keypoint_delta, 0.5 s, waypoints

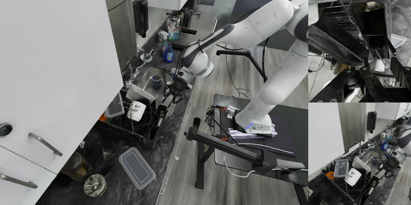R 71 682 550, -56 64 -52, 77 17 -61, 39. Camera 1067, 0 77 63, 100 0 0

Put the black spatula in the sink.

R520528462494502521483510524
